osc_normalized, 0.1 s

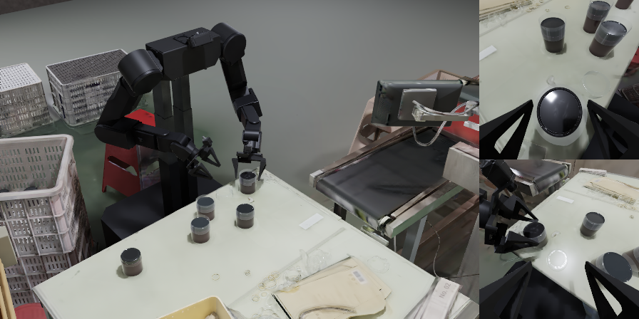R 216 -59 120, 72 40 -57, 49 -87 0, 85. L 279 61 65, 47 -58 -67, -78 -63 0, 87. Camera 1447 -1054 1251, -61 56 -56, 68 74 0

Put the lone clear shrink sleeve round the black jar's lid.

[0.000, 0.000, 0.000, 0.000, 0.000, 0.000, -0.71, 0.000, 0.002, 0.004, 0.005, -0.002, 0.008, -0.83]
